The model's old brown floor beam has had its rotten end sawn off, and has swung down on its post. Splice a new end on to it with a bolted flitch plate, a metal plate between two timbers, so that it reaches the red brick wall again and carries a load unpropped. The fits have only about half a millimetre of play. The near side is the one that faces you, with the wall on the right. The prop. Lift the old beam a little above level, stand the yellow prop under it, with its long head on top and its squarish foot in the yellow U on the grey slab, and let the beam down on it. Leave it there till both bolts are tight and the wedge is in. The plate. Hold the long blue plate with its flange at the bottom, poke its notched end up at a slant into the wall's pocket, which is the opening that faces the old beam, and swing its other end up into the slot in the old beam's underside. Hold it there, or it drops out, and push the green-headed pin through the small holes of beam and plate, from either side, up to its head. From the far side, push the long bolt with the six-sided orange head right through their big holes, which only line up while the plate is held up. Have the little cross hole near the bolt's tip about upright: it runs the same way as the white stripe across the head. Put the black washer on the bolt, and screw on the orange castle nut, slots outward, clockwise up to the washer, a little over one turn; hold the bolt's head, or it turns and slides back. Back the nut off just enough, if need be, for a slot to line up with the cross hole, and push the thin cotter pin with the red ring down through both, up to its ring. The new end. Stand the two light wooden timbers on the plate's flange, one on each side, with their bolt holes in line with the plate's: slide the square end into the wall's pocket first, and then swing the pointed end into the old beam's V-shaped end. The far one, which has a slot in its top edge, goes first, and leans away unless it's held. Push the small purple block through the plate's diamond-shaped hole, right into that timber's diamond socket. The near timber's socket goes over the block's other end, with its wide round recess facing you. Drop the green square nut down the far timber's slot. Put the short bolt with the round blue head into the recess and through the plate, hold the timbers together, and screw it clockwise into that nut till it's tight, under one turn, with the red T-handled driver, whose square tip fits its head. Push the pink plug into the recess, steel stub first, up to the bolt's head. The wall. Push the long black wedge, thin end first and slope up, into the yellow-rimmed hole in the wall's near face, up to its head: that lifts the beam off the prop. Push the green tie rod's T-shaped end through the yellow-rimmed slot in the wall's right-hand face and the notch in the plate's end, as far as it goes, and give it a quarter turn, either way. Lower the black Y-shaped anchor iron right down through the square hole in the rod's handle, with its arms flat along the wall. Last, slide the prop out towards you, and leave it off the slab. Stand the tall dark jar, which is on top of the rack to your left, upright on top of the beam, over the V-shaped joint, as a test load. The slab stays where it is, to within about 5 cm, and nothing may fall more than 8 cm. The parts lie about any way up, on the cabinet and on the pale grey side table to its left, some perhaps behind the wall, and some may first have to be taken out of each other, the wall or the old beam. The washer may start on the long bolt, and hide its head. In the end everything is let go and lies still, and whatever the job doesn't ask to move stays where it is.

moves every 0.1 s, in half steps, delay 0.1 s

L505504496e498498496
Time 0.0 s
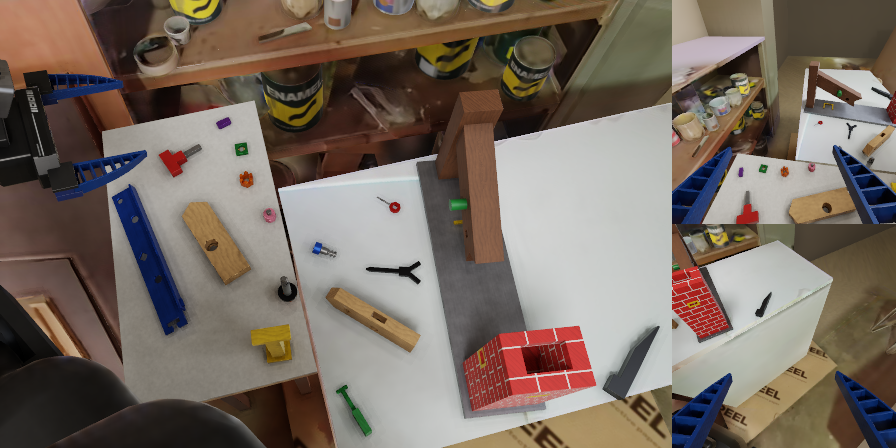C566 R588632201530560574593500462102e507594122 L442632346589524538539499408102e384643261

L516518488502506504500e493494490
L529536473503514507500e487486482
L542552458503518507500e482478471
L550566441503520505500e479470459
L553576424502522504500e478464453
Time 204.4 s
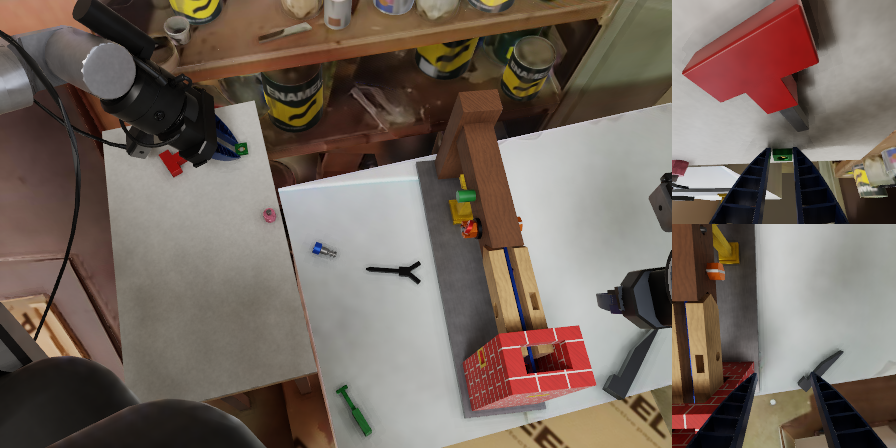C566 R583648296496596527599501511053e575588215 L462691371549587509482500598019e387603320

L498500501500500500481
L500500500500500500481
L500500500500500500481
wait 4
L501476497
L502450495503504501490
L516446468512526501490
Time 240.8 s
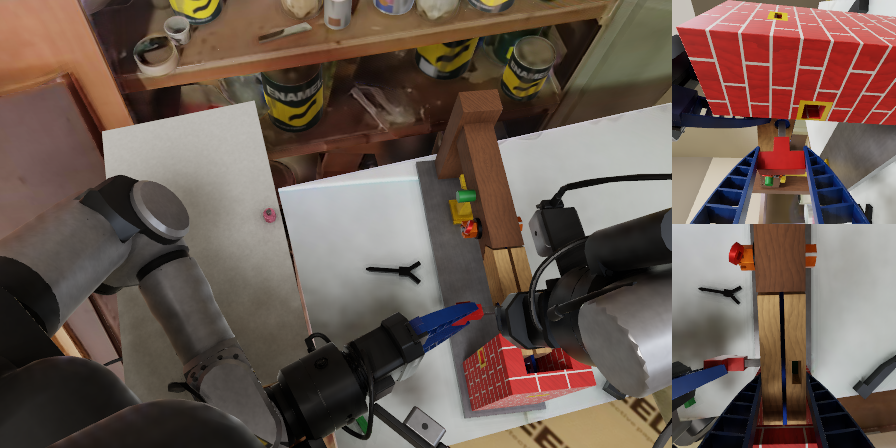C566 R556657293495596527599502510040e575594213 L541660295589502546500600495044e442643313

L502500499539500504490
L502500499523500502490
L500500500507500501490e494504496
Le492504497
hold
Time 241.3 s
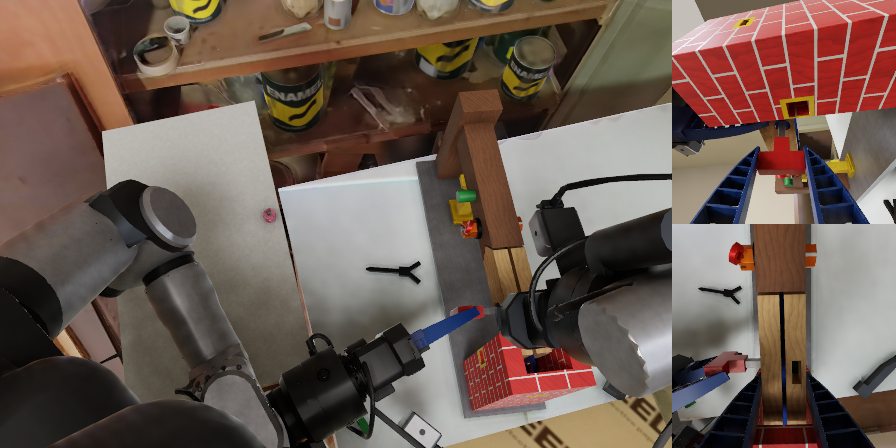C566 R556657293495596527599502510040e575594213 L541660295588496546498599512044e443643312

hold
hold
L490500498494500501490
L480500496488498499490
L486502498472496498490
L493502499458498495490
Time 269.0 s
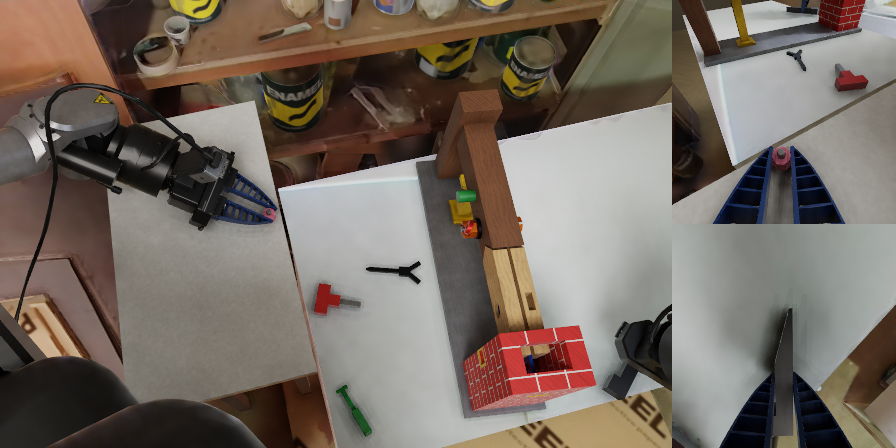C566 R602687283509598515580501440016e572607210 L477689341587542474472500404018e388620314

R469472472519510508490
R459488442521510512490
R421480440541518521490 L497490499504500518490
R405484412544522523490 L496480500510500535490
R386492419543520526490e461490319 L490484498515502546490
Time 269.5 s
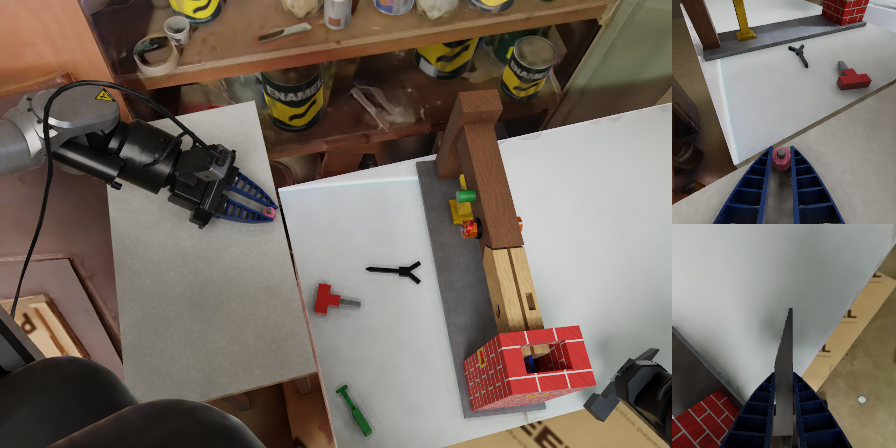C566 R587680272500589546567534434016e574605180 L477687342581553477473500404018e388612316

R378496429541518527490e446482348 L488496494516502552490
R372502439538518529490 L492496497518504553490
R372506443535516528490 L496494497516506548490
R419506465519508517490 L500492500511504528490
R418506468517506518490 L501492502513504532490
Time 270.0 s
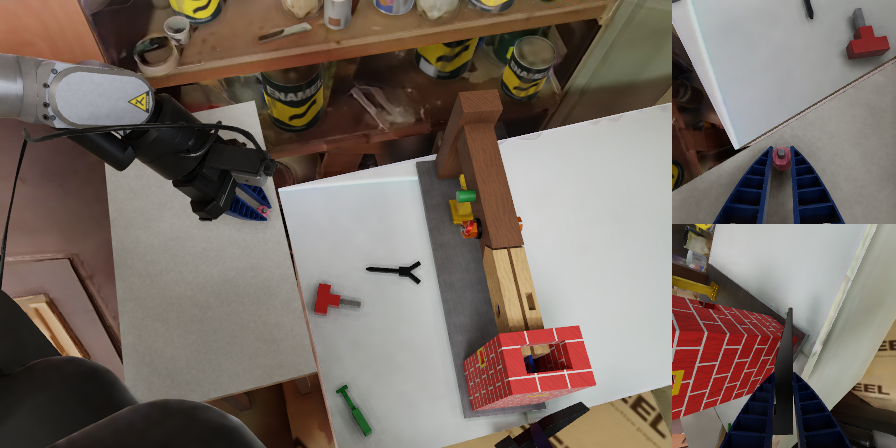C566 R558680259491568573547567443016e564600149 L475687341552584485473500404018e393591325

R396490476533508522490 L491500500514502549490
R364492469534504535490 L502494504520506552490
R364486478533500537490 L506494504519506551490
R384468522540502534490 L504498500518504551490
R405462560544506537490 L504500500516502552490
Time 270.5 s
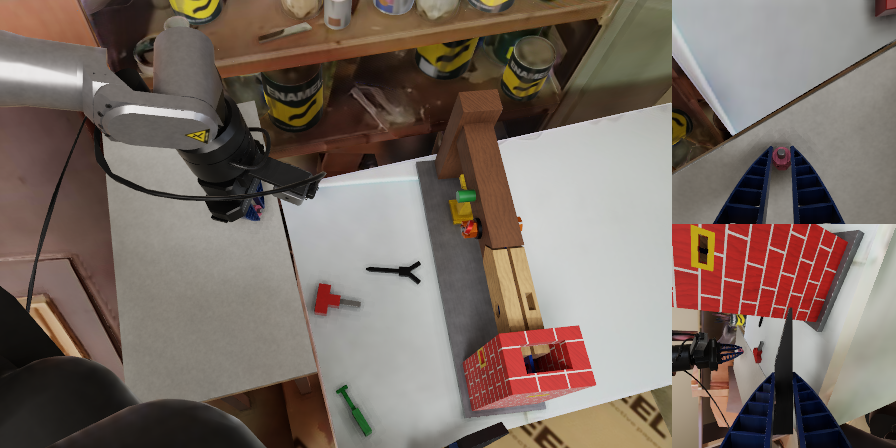C566 R529674258481536591525592469016e558605146 L471688342504600499473500404018e408595332

R444458597544518532490 L502504499515502550490
R469466608540526528490e413654521 L501504502515504550490
R485472589531524523490e414622523 L500504500512502545490
R497484563521520517490 L498496510514502540490e626446500
R499492531510510506490 L497496508508502523490
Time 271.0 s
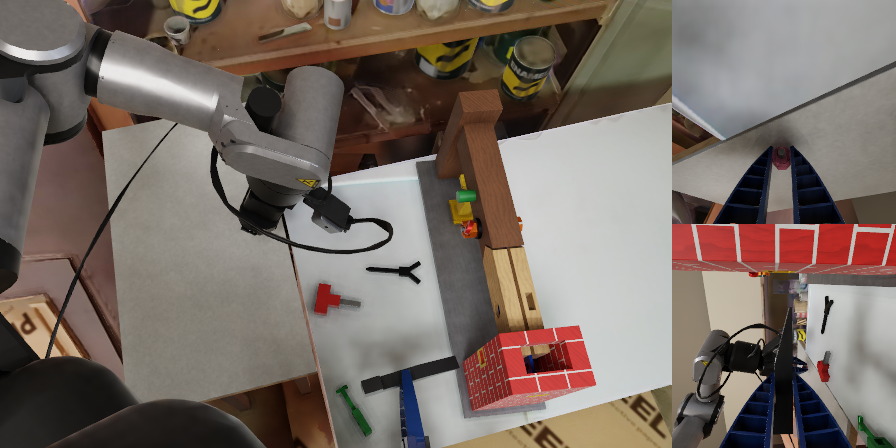C566 R521666281494502600500600498016e546632151 L470690341462592510473499404017e435598336

R500496509 L502496508504502505490
hold
hold
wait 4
L497502499
L497506499
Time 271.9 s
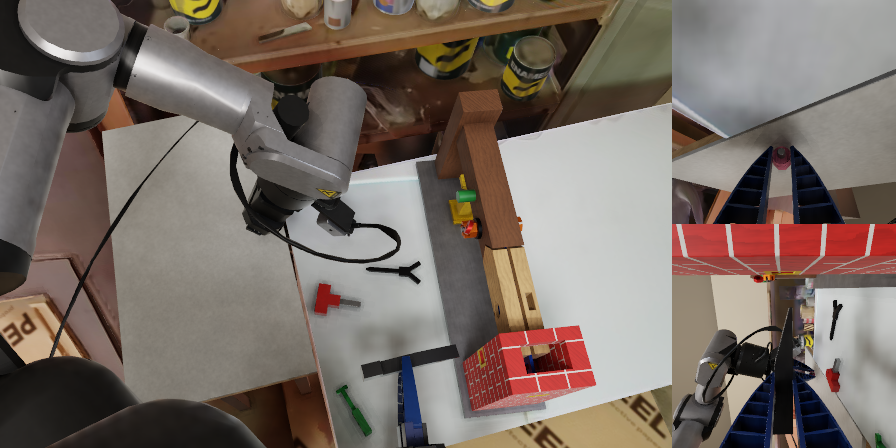C566 R521665282495501600499600499016e543636152 L470689342460591512472500404017e442594336

L497508499
L500510500e519480498
L500506500e519480498
L500500500
hold
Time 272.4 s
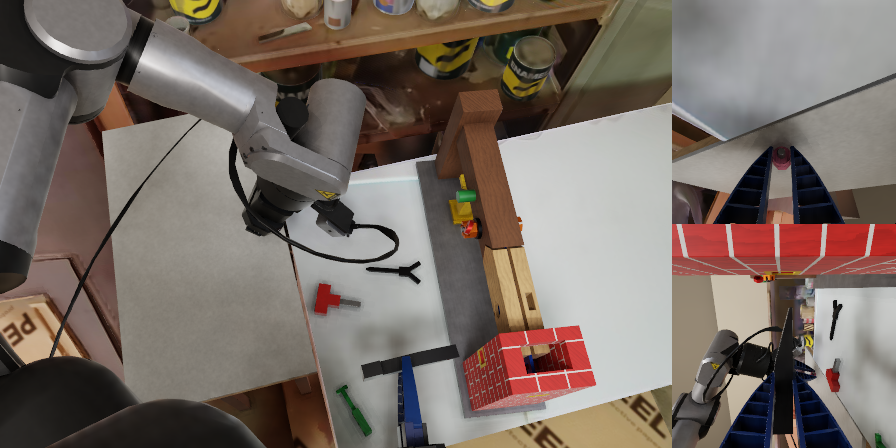C566 R521665282495501600499600499016e543636152 L469690342460591512472500404017e443592335

L500498500
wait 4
L500500500500500500514
L500500500500500500513
L500500500500500500511
hold
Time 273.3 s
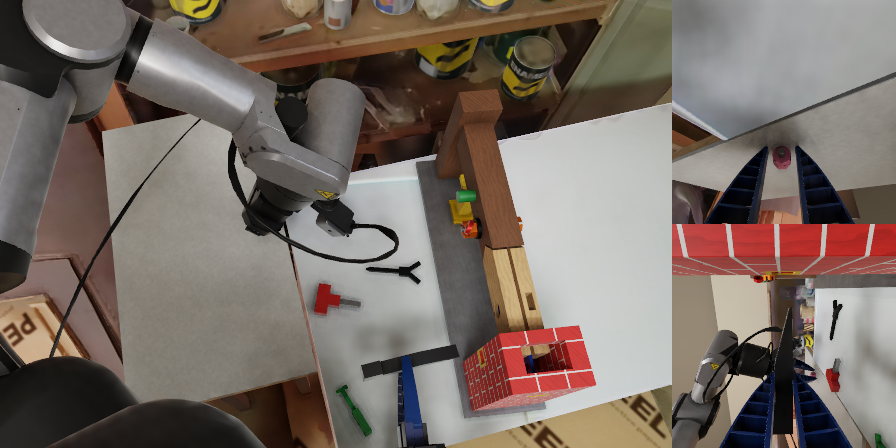C566 R521665282495501600499600499016e543636152 L470690342460591512472500404029e441591336

hold
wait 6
L500498500493500481500
L497498499488500461500
L492494502486498451500
L493494499483500446500
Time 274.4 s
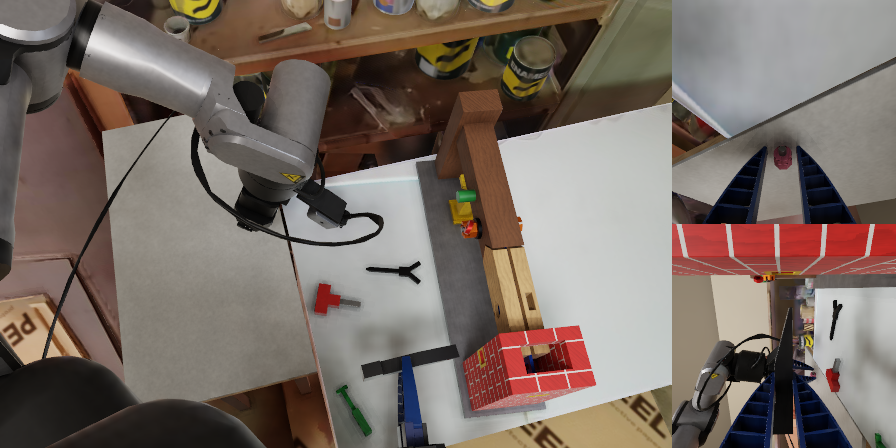C566 R521665282495501600499600499016e543636152 L470690342484599505471500404030e427587335

L492494502483498446500
L489496501483496446500
L489500501483498446500
L486502502483496446500
L486506498483496459500
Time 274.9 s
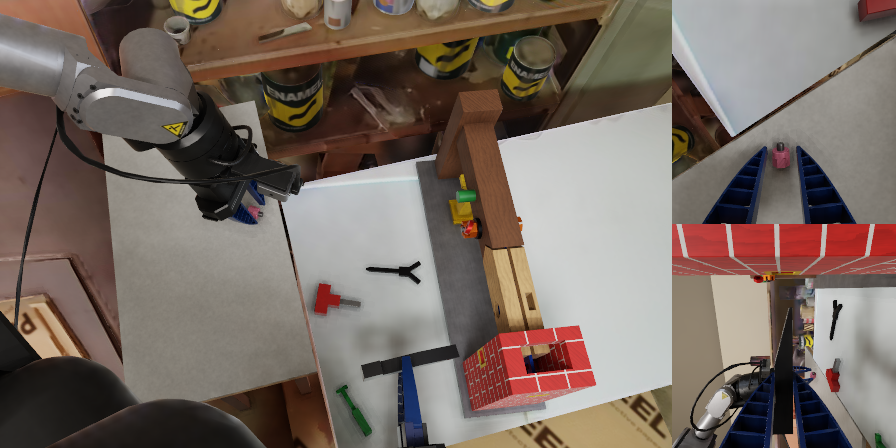C566 R521665282495501600499600499016e543636152 L471688341535593489469500405030e401582329

L486506507490494469500
L489506505492494473500
L490504507493496475500
L490504507490496469500
L492504502487496464500
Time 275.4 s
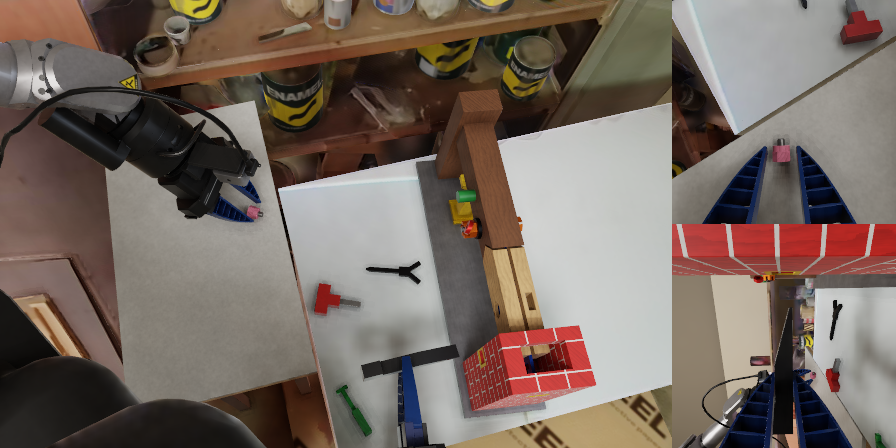C566 R521665282495501600499600499016e543636152 L470688342561577482470501404030e395583326

L491508500491496480500
L491508500
hold
hold
hold
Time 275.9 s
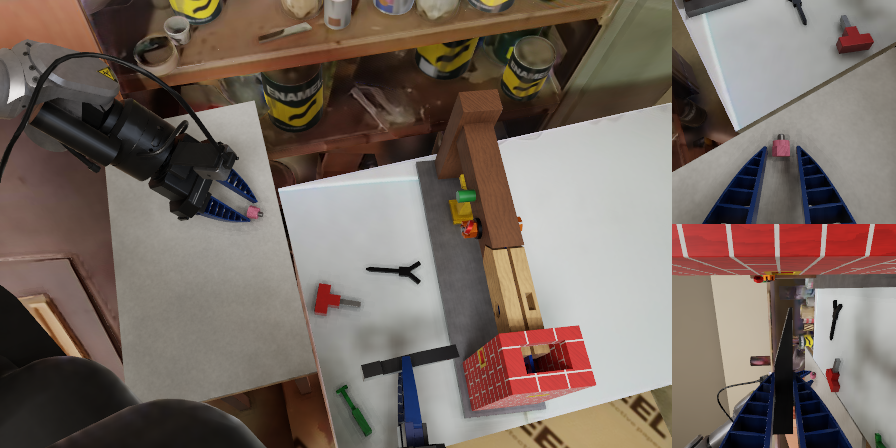C566 R521665282495501600499600499016e543636152 L468689342567571480472500404030e393587325

hold
L504502498
L504506500
L504506500
L501504502
hold
L501502502500500500470
L501502502500500500470
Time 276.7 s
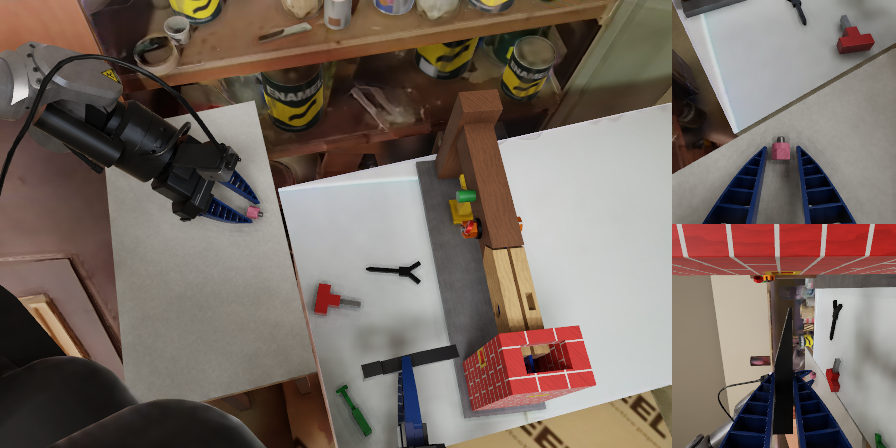C566 R521665282495501600499600499016e543636152 L469689342568571480472500404017e394588326

L500500500499500498483
L500500500500500500484
L498502501500500500484
hold
hold
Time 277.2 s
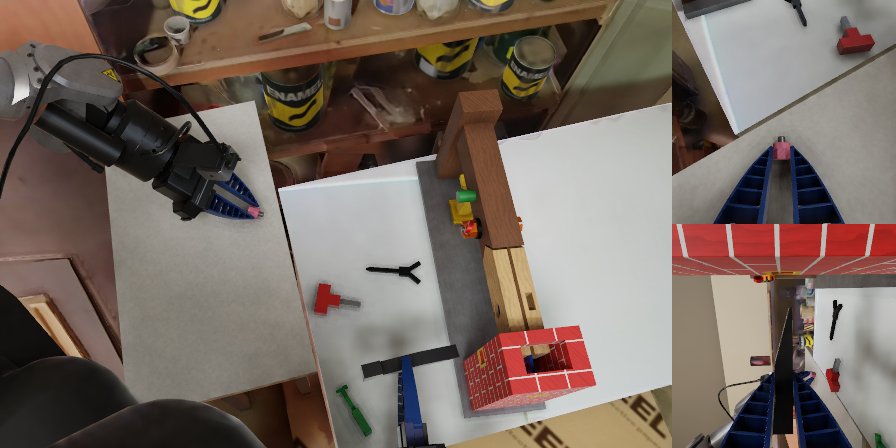C566 R521665282495501600499600499016e543636152 L469689343568571480472500404017e394587326

hold
hold
L501478497
L503454496
L535450481489494501490
L565460460478490501490
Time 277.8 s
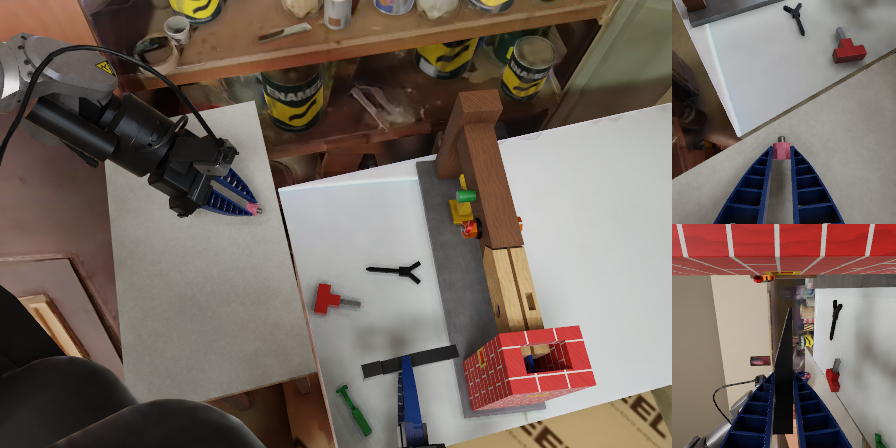C566 R521665282495501600499600499016e543636152 L472683341568570479475495403017e394585325

L589466445474492501490
L600468440470490503490
L604466435470490501490
L603468436471490500490
L603470436470488501490
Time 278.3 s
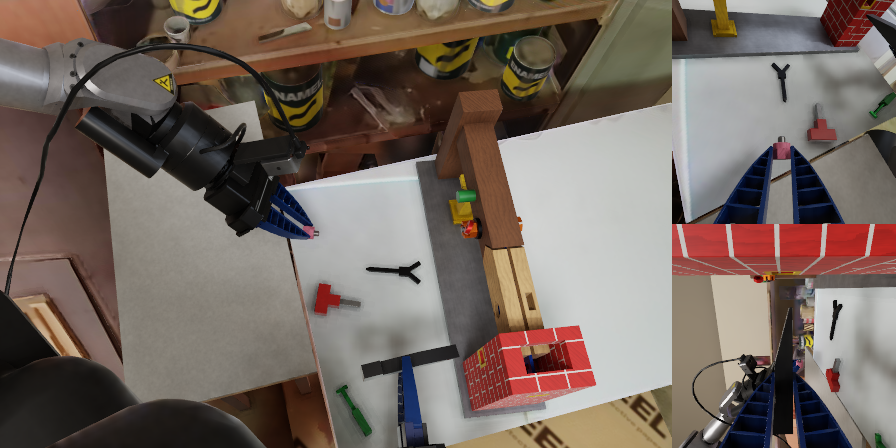C566 R521665282495501600499600499016e543636152 L496675325569564467487467407017e401587329

L602468434470488501490
L600468435470490501490
L600468435470490501490e560530518
L601470437470488503490e565530516
L603468436470488501490
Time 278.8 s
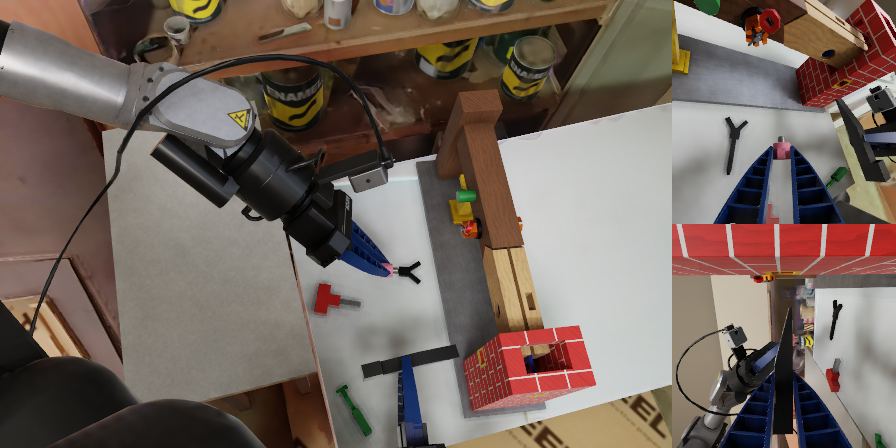C566 R521665282495501600499600499016e543636152 L522667308572555458499440420017e416593335

L598468440471490500490
L591472444472490502490
L570478456478490501490
L551484467485494501490
L524494486494496501490
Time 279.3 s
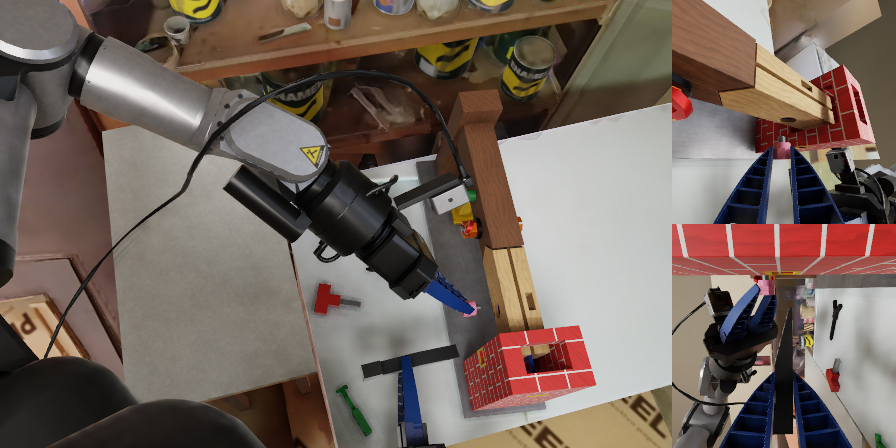C566 R521665282495501600499600499016e543636152 L543661295575546453507423436017e431597336

L508498498
hold
hold
hold
L504500503501500502490
L506500504
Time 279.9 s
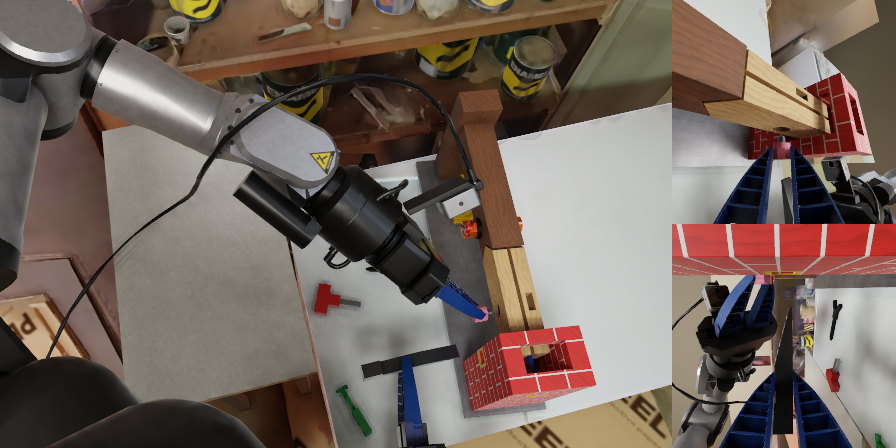C566 R521665282495501600499600499016e543636152 L544661294576546453507423436017e433598336

L508500503501502502490
L504502498
L506500499
L506502499501502502490
L509500500
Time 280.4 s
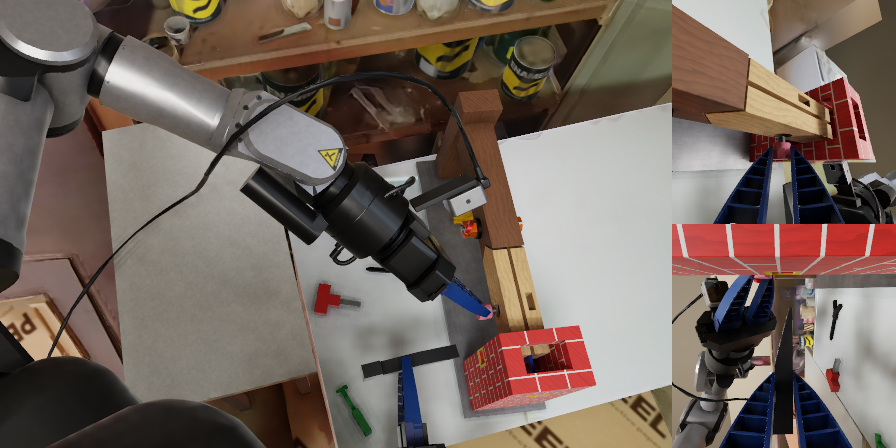C566 R521665282495501600499600499016e543636152 L546661295575547453508424436017e435597336

L506500499501502502490
hold
L502500499
L504500500
L504500500
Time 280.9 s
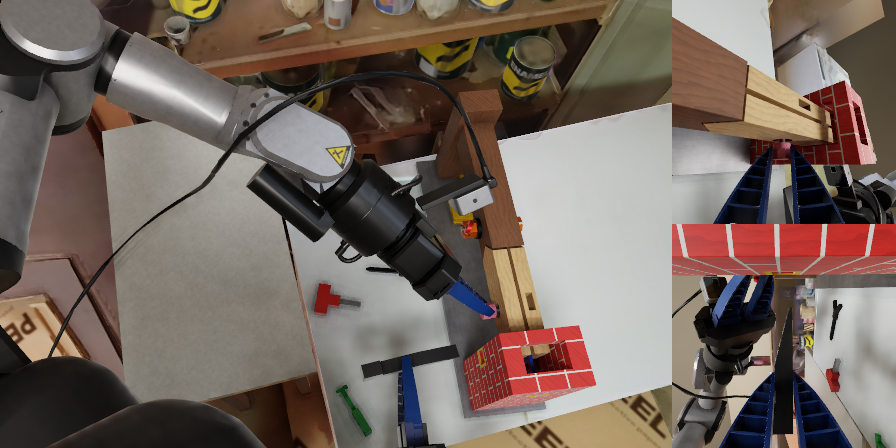C566 R521665282495501600499600499016e543636152 L547661295574548453508424435017e437596336

L504500498
L504500500
L506502499
L507502501
L500500500
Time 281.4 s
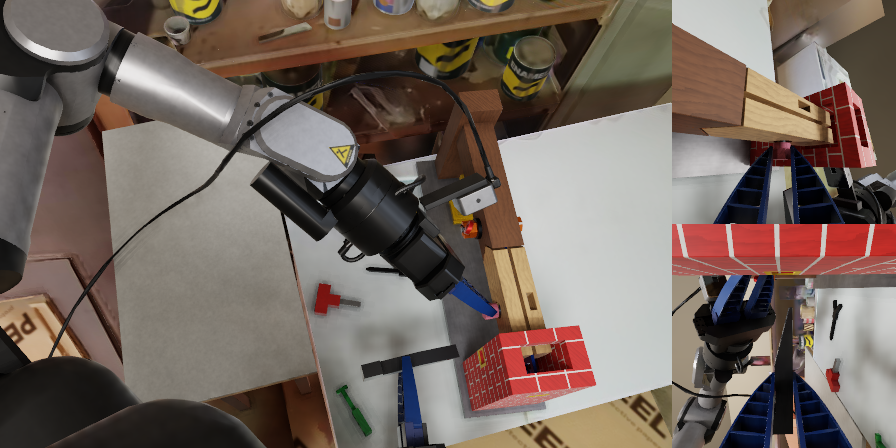C566 R521665282495501600499600499016e543636152 L547661295573548452508424435017e438596336

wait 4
L500502500
hold
L502502499
hold
L504502498
L504502500
L500500500
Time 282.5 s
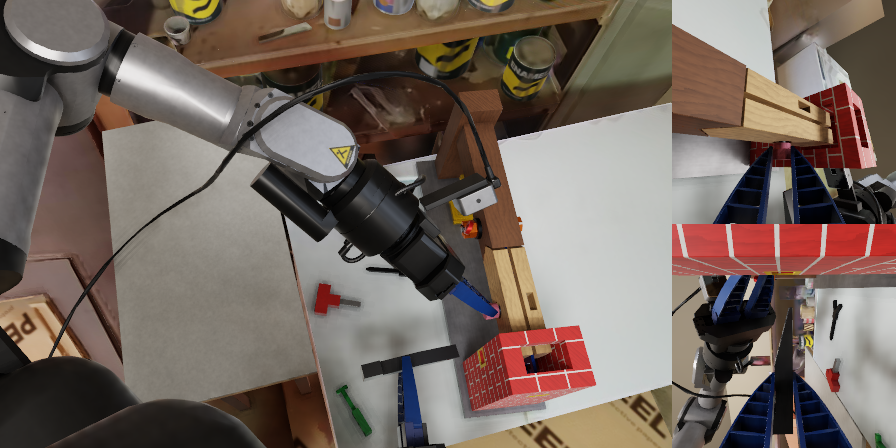C566 R521665282495501600499600499016e543636152 L547661295574548452508424435018e438596336

hold
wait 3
L499500498
L499500498
L502500499
L504500498
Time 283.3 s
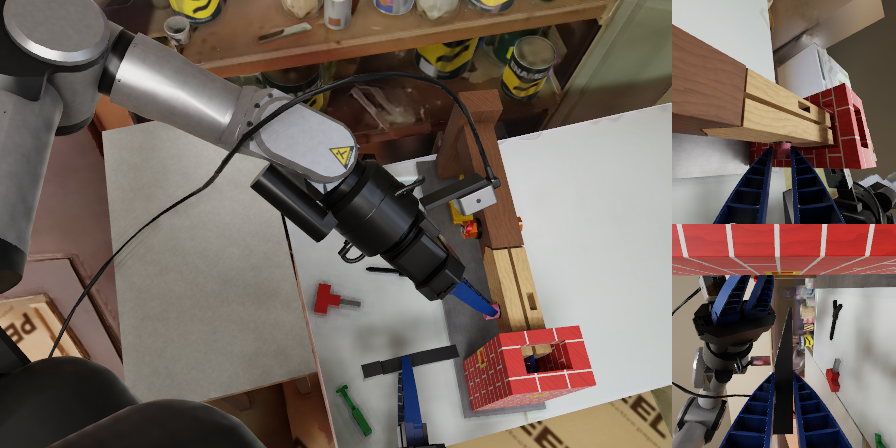C566 R521665282495501600499600499016e543636152 L547661295574548453508424435018e438596336

L504500498
L500500500
hold
L498498501
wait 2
L499496498
L499496498
L500498500
hold
L503500501
L504500500
L505500502
L507498501
